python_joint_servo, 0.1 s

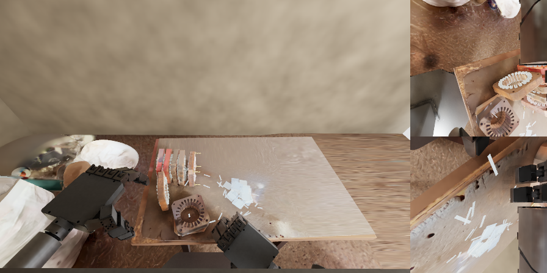R joints 111 -87 -35 20 -105 -90 -35, 251 -102 3, 56 -1 -83, -82 -12 -56, 60, tips -107 -40 150, -135 -104 147, -112 -123 151, -51 -80 42, -34 -101 43. L joints -110 -54 9 127 -112 81 -91, 251 230 228, -8 -12 -99, 91 41 -12, 131, tips -106 20 158, -179 163 137, -155 185 138, -47 84 40, -28 103 41. Torso joints 11. Base. Camera 33 -1 757, 72 0 -70, 0 -100 1
right.servo_j([1.940, -1.511, -0.617, 0.341, -1.827, -1.563, -0.604])
right.gripper.move(0.060)
right.move_thumb(-0.107, -0.040, 0.150)
right.move_index(-0.135, -0.104, 0.147)
right.move_middle(-0.112, -0.123, 0.151)
right.move_ring(-0.051, -0.080, 0.042)
right.move_little(-0.034, -0.101, 0.043)
left.servo_j([-1.913, -0.948, 0.154, 2.219, -1.963, 1.419, -1.581])
left.gripper.move(0.131)
left.move_thumb(-0.106, 0.020, 0.158)
left.move_index(-0.179, 0.163, 0.137)
left.move_middle(-0.155, 0.185, 0.138)
left.move_ring(-0.047, 0.084, 0.040)
left.move_little(-0.028, 0.103, 0.041)
torso.move(0.011)
base.move(0.000, 0.000, 0.000)

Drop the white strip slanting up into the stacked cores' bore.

right.servo_j([1.940, -1.517, -0.619, 0.326, -1.824, -1.565, -0.591])
right.gripper.move(0.058)
right.move_ring(-0.052, -0.080, 0.042)
left.gripper.move(0.130)
left.move_middle(-0.155, 0.185, 0.137)
left.move_ring(-0.047, 0.084, 0.039)
left.move_little(-0.029, 0.104, 0.040)
